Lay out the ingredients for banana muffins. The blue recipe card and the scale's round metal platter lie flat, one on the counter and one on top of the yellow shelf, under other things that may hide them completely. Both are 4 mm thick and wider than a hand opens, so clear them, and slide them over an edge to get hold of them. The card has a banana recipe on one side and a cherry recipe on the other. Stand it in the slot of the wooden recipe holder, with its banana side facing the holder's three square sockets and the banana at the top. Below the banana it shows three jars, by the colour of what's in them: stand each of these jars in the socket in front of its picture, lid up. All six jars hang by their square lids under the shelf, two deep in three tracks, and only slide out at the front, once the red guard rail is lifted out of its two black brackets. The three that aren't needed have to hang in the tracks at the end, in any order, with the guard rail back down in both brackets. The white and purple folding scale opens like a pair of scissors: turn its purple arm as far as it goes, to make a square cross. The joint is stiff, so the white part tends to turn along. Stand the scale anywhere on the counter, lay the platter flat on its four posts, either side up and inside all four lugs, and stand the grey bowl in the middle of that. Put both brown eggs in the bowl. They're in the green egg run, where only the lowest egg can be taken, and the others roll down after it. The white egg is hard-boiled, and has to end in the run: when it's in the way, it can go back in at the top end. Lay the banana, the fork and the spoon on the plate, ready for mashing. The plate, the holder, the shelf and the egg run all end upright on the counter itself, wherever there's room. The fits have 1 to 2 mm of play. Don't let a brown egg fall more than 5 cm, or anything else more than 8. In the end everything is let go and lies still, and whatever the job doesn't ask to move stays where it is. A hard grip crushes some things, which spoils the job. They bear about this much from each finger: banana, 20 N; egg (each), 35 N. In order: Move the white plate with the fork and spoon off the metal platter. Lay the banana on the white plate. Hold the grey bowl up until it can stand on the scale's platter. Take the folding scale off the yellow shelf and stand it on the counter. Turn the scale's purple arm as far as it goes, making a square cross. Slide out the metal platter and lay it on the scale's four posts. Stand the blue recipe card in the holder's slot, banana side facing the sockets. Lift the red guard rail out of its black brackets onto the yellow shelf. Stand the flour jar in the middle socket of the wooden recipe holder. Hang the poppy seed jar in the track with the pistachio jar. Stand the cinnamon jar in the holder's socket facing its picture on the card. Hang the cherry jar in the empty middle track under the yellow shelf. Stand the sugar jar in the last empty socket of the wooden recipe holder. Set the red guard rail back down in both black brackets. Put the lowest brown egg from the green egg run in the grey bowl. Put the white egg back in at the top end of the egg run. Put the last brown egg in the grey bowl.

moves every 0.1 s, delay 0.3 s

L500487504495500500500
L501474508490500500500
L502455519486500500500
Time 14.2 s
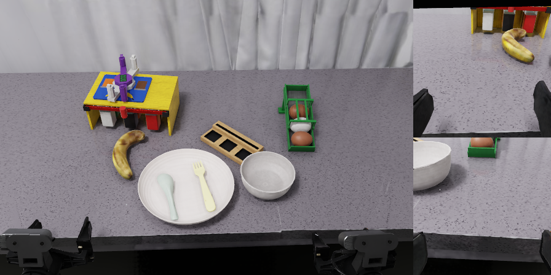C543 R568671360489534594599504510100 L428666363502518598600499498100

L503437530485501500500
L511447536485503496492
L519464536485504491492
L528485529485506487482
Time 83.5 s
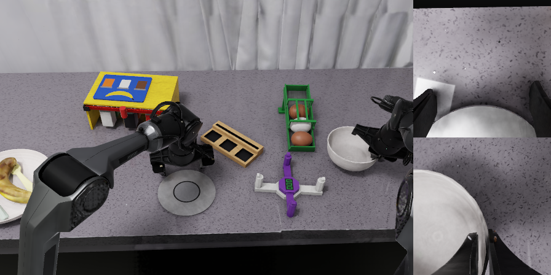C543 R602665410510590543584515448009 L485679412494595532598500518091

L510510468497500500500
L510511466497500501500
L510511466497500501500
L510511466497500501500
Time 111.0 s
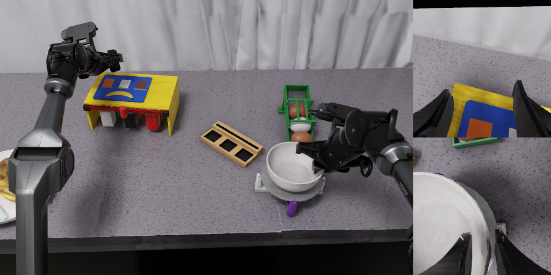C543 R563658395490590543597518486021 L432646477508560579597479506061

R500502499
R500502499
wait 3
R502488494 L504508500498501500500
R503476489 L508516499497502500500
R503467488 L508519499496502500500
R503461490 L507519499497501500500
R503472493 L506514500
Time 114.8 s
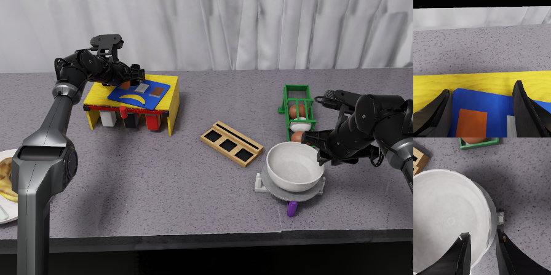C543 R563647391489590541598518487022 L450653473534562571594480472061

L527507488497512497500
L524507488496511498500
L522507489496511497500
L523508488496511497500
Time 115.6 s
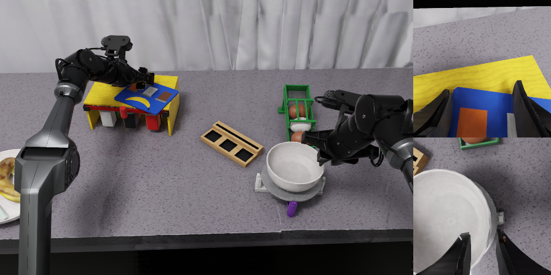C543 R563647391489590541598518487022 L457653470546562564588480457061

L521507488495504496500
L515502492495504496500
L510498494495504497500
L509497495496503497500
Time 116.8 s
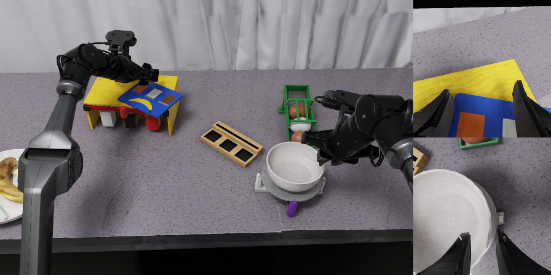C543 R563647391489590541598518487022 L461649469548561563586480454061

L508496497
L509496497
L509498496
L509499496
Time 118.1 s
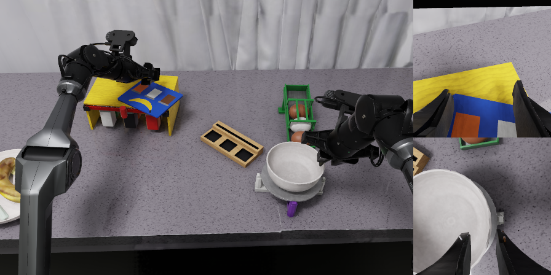C543 R563647391489590541598518487022 L461648468547560565587479456061

L492488493504498508495
L489486483508498513494
L488488475511498517500
L489490470515500519500
L491491469517501520500
L492493472518502520495
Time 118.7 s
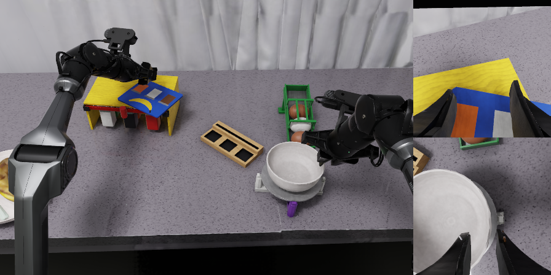C543 R563647391489590541598518487022 L460644462541561568589490456053

L492495474518502520495
L493497478518502520495
L494499480518502520500
L496501483518502520500
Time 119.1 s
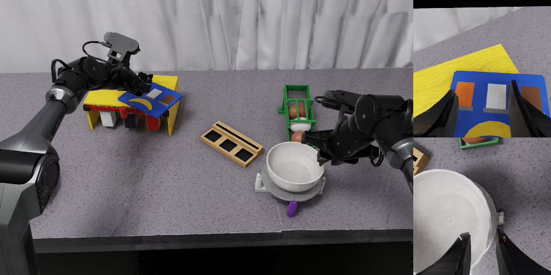C543 R563647391489590541598518487022 L459639450532555577587515453049

L497503485518503520500
L498504487518503521495
L499504488518503521495
L500504489517503520495
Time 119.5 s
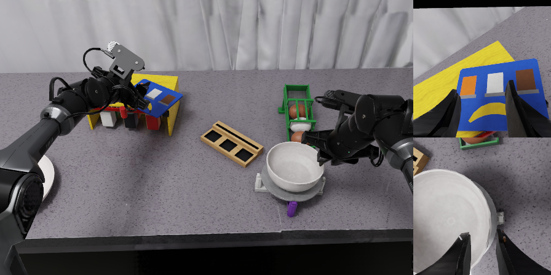C543 R563647391489590541598518487022 L459637442527544586580539455047

L501504489518504521500
L502505489518504521500
L504504488518504521500
L505504488518504521495
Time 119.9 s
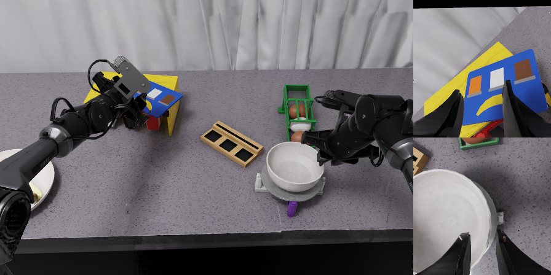C543 R563647391489590541598518487022 L459636436524534591570559460041

L506505489518504521495
L507508492518503520495
L509511494517504521500
L511516498517504522500
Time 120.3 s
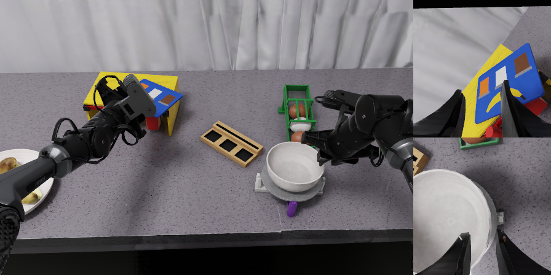C543 R563647391489590541598518487022 L460635429523522595555578469037

L513520501516504523500
L516528507514504523495
L516535510511503522495
L514530509508503517500
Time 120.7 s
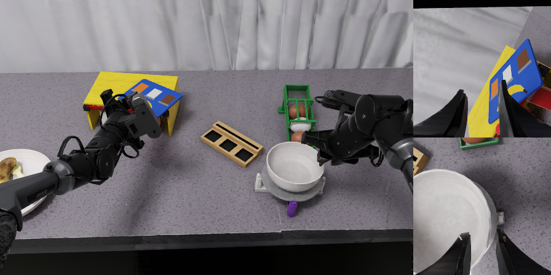C543 R563647391489590541598518487022 L461637426522510597538591482033

L513528509507503515500
L512526508506503513500
L512526508506503512500
L512524506505503511500
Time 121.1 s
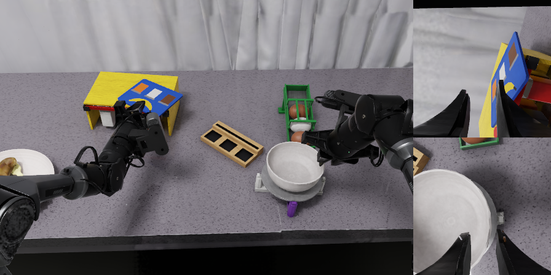C543 R563647391489590541598518487022 L464643428521504598520598491029

L511519504504504509500
L511518504503504508500
L510518504503504507500
L510519504503503507500
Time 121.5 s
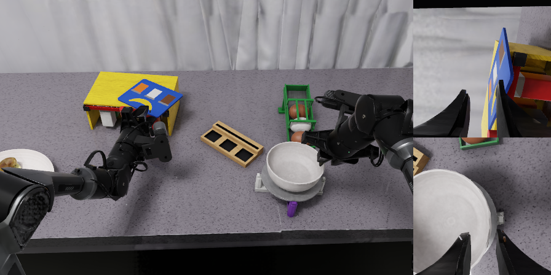C543 R563647391489590541598518487022 L464648429521502598511599496029

L510518504503503507500
L510517503503503507500
L509514502503504506500
L508511502502504504500
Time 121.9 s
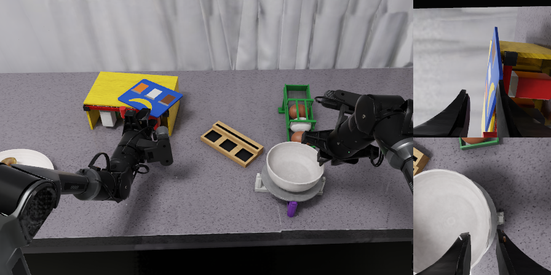C543 R563647391489590541598518487022 L465651430521501598505600497029

L508510501502504503500
L508510501502503503500
L508510501502503503500
L508510501501504503500
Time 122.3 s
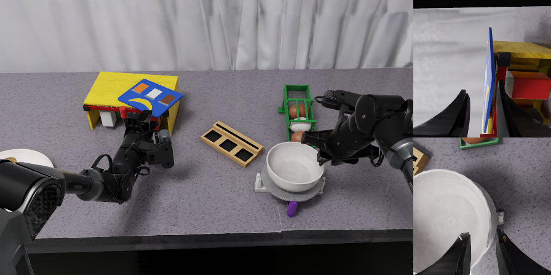C543 R563647391489590541598518487022 L465652431520501598503600498029

L507508500501504502500
L505504500
hold
hold
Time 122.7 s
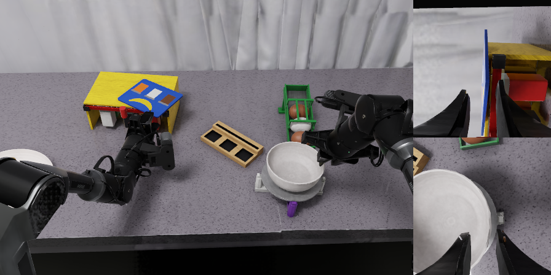C543 R563647391489590541598518487022 L467654431522501598501600499029

L498500501
L498500500
L499500508
L500500513500499500500
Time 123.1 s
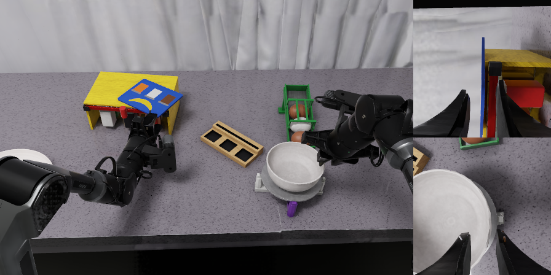C543 R563647391489590541598518487022 L468655431525500597500600500029

L500499516
L501497515
L502497514
L503497512
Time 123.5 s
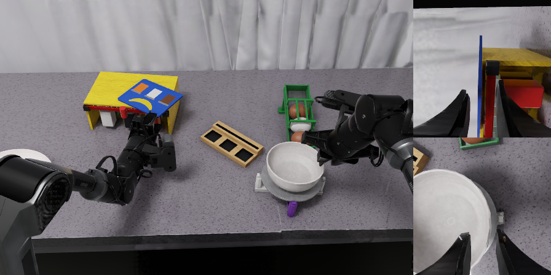C543 R563647391489590541598518487022 L468656433524500597500600500029

L502497510
L502496509
L502496510
L502495511
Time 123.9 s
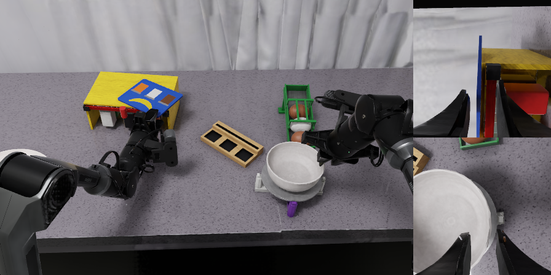C543 R563647391489590541598518487022 L468656437524500597500600500029

L501495508
L500495505
L500495503500499500472
L500495503500499500472
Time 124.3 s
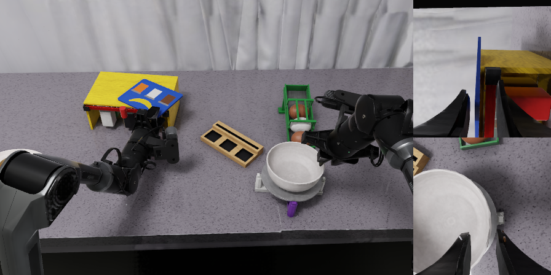C543 R563647391489590541598518487022 L469656439524500597500600499029

L501495502501500500486
L499502501
hold
hold
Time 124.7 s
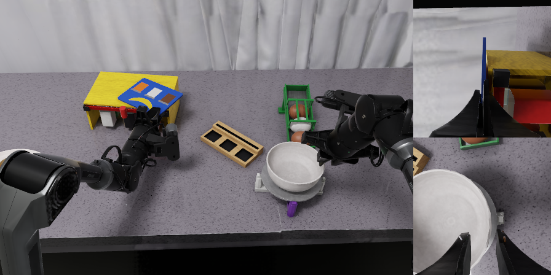C543 R563647391489590541598518487022 L469655440524499597501600501004

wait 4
L500489500499500498498
L501478499498501495498
L502471497497502488498
L504465495496504482497
L503461494497504477497
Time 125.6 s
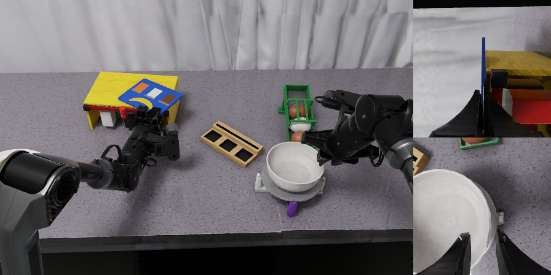C543 R563647391489590541598518487022 L469654440524502597500600498004

L502459494497504476497
L502459494496503475497
L502459493496503475497
L502460493495503475497
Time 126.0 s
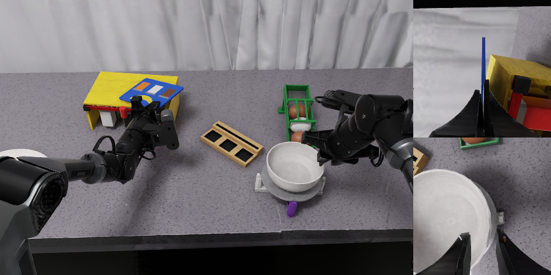C543 R563647391489590541598518487022 L470648439526505596518598490004

L501460493495502475497
L501460493495502476497
L502460493495502476497
L502460493495502475497
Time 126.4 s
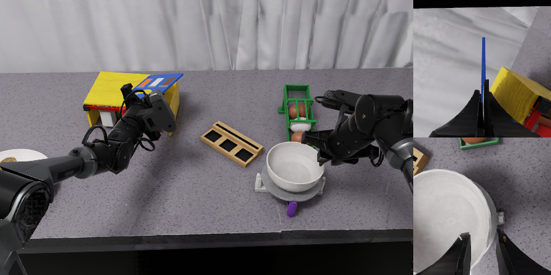C543 R563647391489590541598518487022 L470638437530507595545587480004

L502461492494502475497
L502464491493502476497
L503467490493502477497
R493500501504497501500 L504473489491501478497
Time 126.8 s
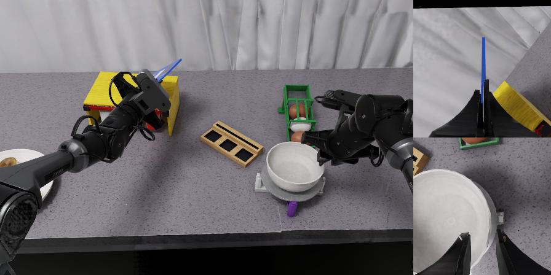C543 R563647391489590541598518487022 L471629435532508594563573473004

R487499502508493501500 L504478489490500478497
R479499503513489501500 L504484488489500479497
R473500504517486502500 L505487487488500478497
R470500504519485501500 L507489487487500478497
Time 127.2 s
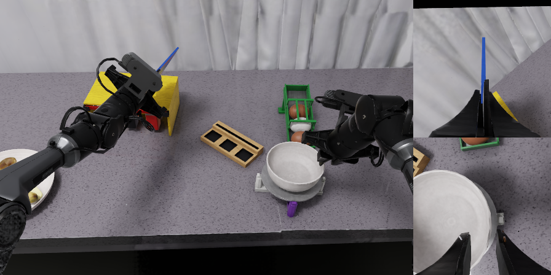C543 R563647392489589544598518489022 L471622432533513593580549465004

R470499504520484501500 L508490486488500480497
R470499504520485500500 L508491486488499481497
R470498505520485500500 L508492486487498480497
R469498505520486499505 L508492486486497480497
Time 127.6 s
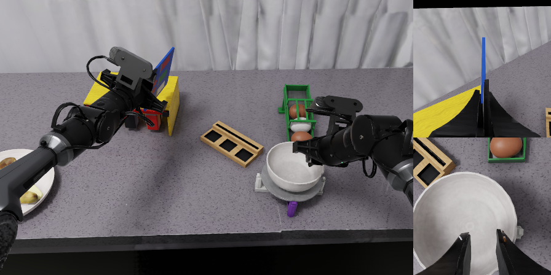C543 R556647392481581555598519506022 L471621429534520592588527462004

R469497505521486499505 L508492486486496480497
R469496504521486499500 L508493487487495482497
R469495504522486499500 L507494487487495483498
R468495505522487498500 L507495487487494483498
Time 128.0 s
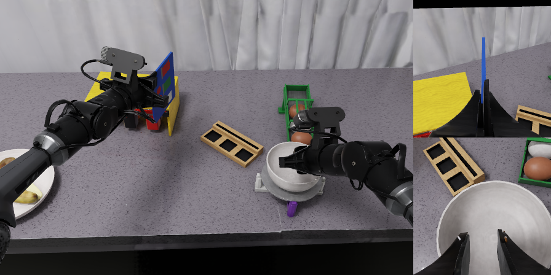C543 R546648392471568567595513529026 L472621424535530589593498464004

R468495505522488497500 L507495487487494483498
R467494504522489497500 L507497487487493483497
R467495504522490496500 L506498488487493485497
R466497505522490495506 L506502489486492486497
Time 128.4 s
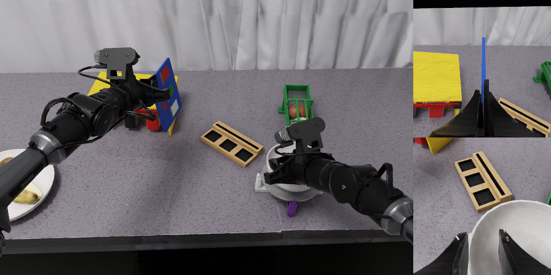C543 R536648391460554574589501546026 L473621419533538586593474476004

R465498505523491494506 L506506489485491487497
R465498504524492493505 L505510490485490488497
R466497504524494493500 L504514491485489489497
R466497503523495492500 L503518493484488491497
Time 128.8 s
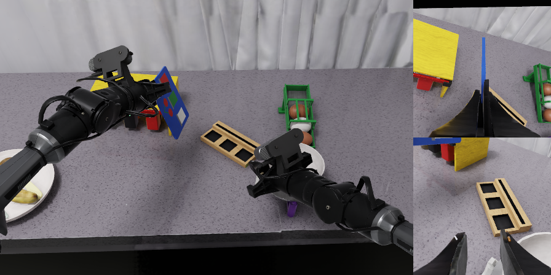C543 R526648391453542578582488556030 L473622415532546583590457490004

R466497501523495491500 L503521494484488492497
R478496501517498494500 L503517497489492496497
R481496501516499495500 L504518497490492497497
R481496500515499495500 L505518498490492498497
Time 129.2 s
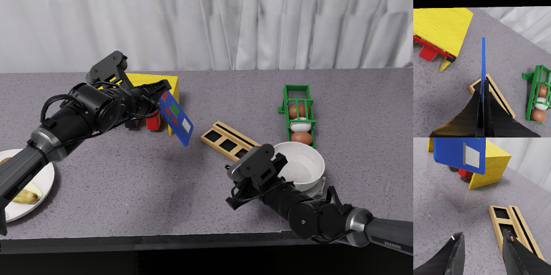C543 R512650391448528581572464559033 L474626411527558577581443514004

R480496500515499495500 L505518497490492498497
R483494500514499496500 L504519497490492498497
R486492501512500498500 L503518497491492498497
R489490501511500499500 L503517498492493499497
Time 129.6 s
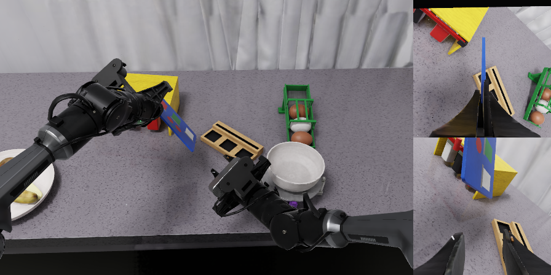C543 R506653391447523582566451556033 L474630409523565573574440529004

R490490501510500500500 L503515498492493500497
R493489501508500501500 L502512500495496502497
R495487501507500502500 L502512499495496502497
R497486501506500503500 L502513499495496502497
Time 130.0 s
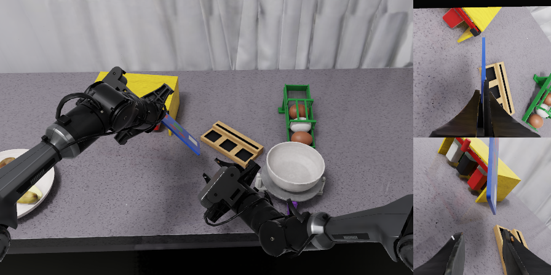C543 R503654391447520583563444554033 L475633408521569569568439540004

R497486500506500504500 L503514498494495501497
R497486500505500504500 L502512499496497502497
R497487500505500504500 L501510500497499503497
R498489500504500503500 L500508501499500504497
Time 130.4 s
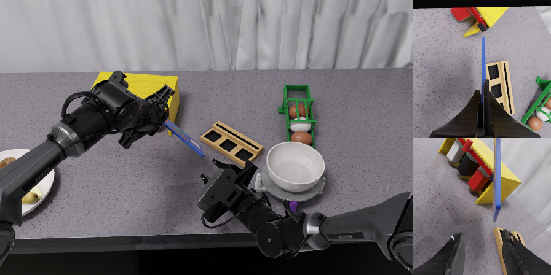C543 R502655391448520583562442553033 L476635407519572567563439548004

R499493500503500502500 L500508501499501505497
R499496500 L500508501499501505497
R499498500 L500508501499501505497
L499506501499501504497
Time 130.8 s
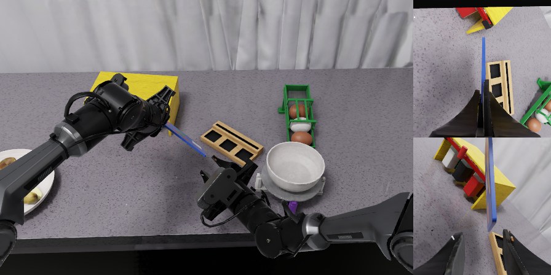C543 R502652391448515584564442550033 L476636407519573566561439551004

L499503500
hold
hold
hold
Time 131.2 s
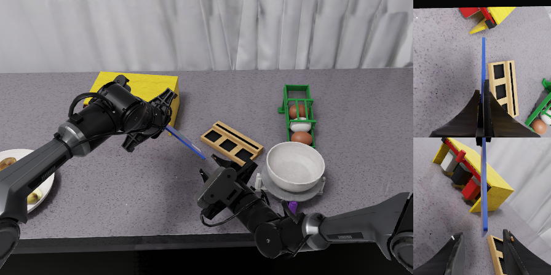C543 R501651391447514584564442550033 L476638407517574565563441551004

hold
R496500506
R491498511499501499500
R489499514
